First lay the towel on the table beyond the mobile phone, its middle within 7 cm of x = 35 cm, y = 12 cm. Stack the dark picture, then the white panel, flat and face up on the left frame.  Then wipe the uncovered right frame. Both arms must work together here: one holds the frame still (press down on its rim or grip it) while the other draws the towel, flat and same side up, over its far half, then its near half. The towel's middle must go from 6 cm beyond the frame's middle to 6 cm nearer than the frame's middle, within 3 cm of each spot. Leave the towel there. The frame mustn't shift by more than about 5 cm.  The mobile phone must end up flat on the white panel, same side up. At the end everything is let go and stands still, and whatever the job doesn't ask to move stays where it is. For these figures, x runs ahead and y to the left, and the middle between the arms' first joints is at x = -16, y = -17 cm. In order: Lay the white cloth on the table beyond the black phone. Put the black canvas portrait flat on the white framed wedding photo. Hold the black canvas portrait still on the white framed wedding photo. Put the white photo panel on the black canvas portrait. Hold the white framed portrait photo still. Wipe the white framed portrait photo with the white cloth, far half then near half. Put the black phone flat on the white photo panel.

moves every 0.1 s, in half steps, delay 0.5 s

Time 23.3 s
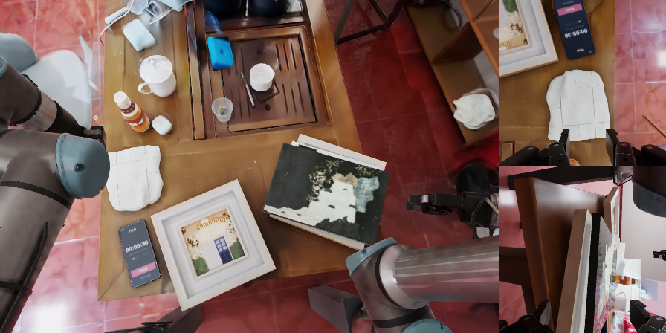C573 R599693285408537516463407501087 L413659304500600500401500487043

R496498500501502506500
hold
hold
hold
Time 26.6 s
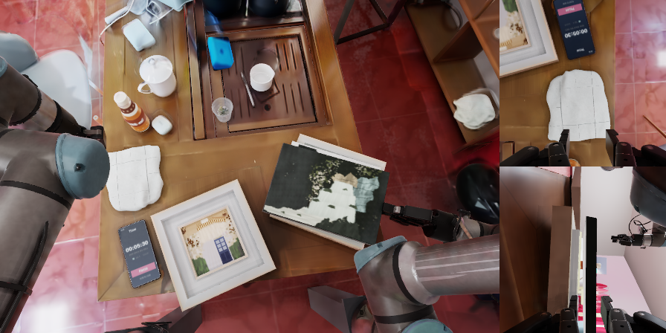C573 R586697282405502530497400497029 L413659304500600500401500487043

hold
hold
hold
hold
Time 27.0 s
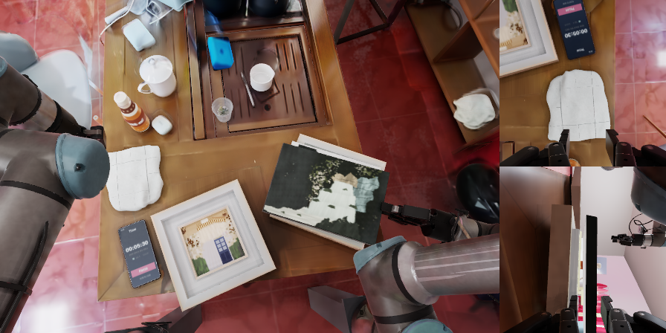C573 R585697282405502530497400497029 L413659304500600500401500487043

R500500500500500500471
R500500500500500500471
R500500500500500500471
hold
R500500500500500500487
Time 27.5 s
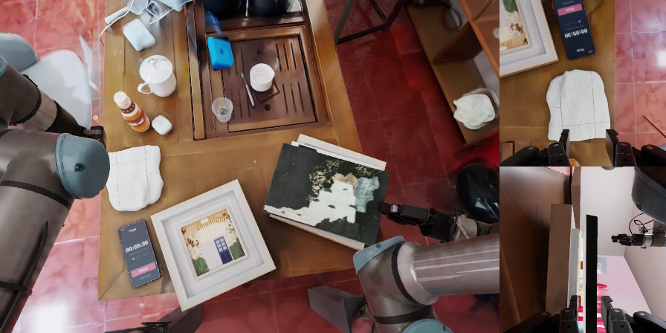C573 R585697282405502530497400497029 L413659304500600500401500487043

R500500500500500500486
R500500500500500500486
hold
hold
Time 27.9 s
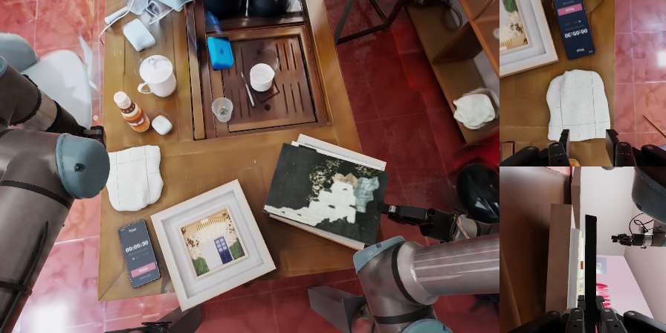C573 R584697282405502530497400497013 L413659304500600500401500487043

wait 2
R500486500
R500472500
R500438500
R500408500
R500382500
R500366500
R500392498
R500424498
R498456498
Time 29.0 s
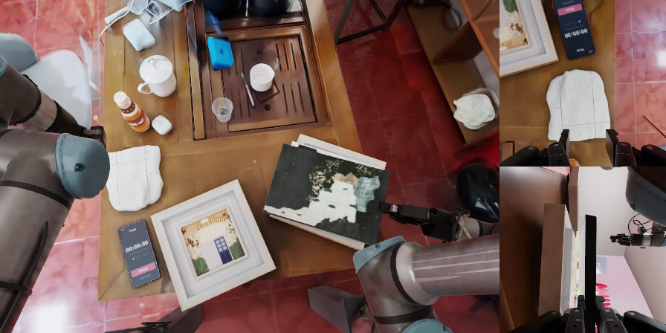C573 R584694282405502530497400497014 L413659304500600500401500487043

R498476498
R498486498
R498492498
R498494498
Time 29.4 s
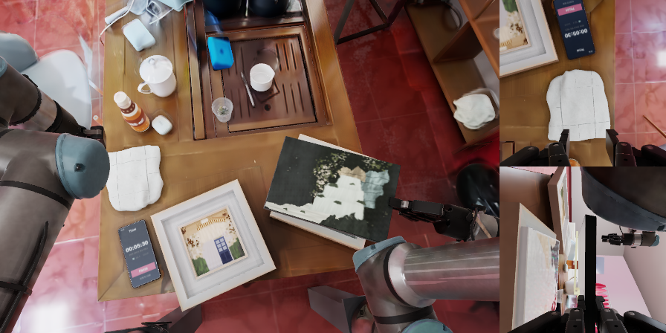C573 R585680283405503530496400497014 L413659304500600500401500487043

R498496498
R498496498
R498496498
R500494500500492502490
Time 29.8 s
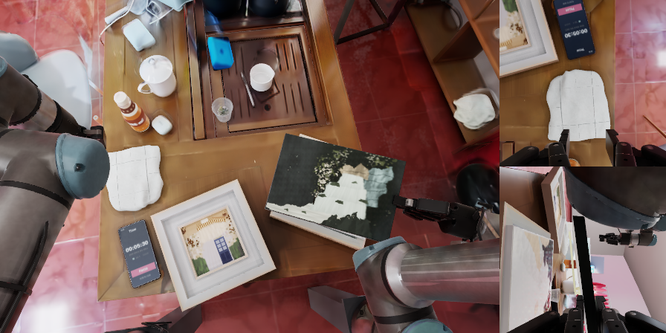C573 R585676283405503531496400497016 L413659304500600500401500487043

R502494504500484502490
R505492511498474500490
R506492519498464500490
R505492529498454498490
R501492542498444496490
R494492556498436496490
R484492571499428494490
